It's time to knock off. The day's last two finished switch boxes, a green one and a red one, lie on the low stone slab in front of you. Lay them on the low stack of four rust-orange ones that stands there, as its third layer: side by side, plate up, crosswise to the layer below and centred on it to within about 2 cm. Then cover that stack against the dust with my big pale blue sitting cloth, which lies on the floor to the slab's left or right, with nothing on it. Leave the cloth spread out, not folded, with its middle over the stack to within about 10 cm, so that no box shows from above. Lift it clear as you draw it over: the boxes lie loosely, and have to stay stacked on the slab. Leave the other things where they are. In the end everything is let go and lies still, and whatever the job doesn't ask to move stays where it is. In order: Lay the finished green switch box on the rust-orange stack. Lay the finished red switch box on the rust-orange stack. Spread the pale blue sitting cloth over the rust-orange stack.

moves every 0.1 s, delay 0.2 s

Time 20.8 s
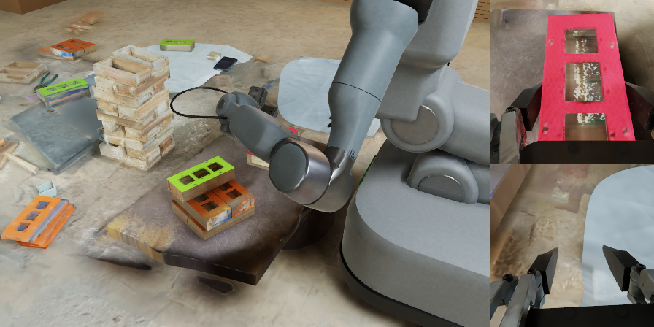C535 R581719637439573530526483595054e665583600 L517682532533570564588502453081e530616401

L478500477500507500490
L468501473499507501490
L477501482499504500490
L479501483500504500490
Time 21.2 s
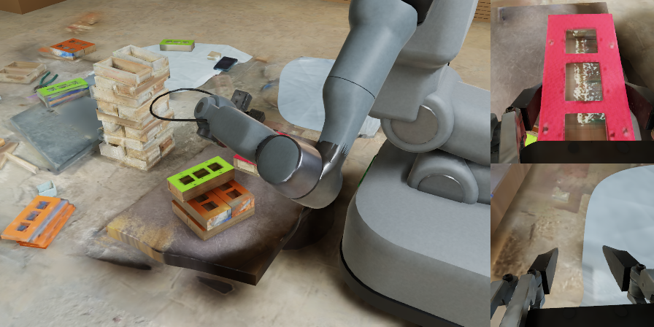C535 R581719637439573530526483595054e665583600 L508681522539570560583502444081e524611399

L477502478500507500490
L469503472499507501490
L477502482499504501490
L479502482499504500490e484487501
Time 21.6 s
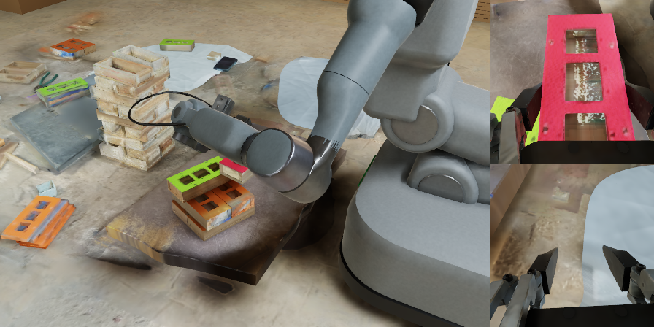C535 R581719637439573530526483595054e665583600 L501682515544569557578502437081e520608399

L477502477500507500490e479484502
L468504471499507501490
L479503481499504500490
L480505483499504500490
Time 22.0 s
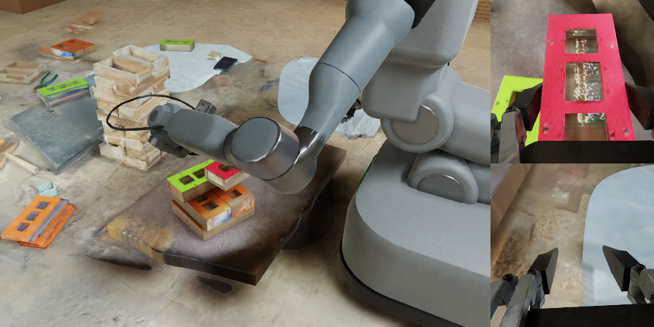C535 R581719637439573530526483595054e665583600 L493682507549570552571503430081e514604400

L479508478500507500490e481487509
L474509476500506500490e478484510
L481522483498503500490
L492534494
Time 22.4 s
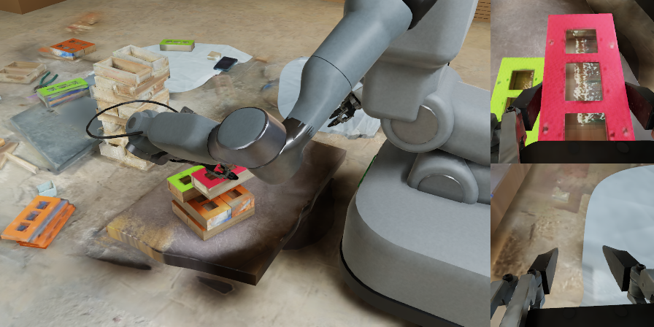C535 R581719637439573530526483595054e665583600 L485683499554569548564503424081e509601403

L501528500
L499521498e493496505
L497519499e491493505
L498514496
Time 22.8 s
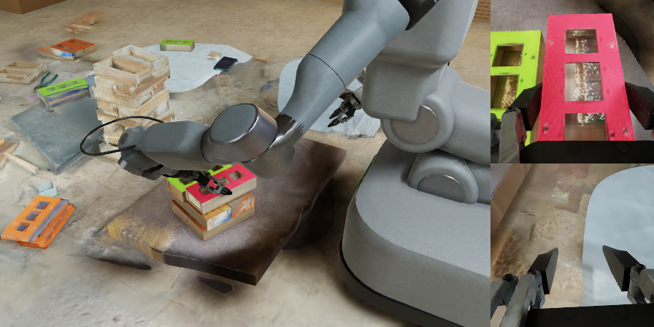C535 R581719637439573530526483595054e665583600 L483693497555569546563502422081e506602408

L499505498
L498500501501499501514
L498500501501499501508
L499500500500500500506
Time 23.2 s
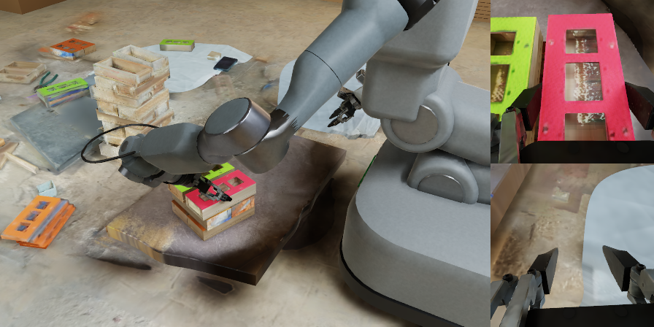C535 R581719637439573530526483595054e665583600 L483697496555570546563502423081e504600409

hold
hold
hold
L500490499
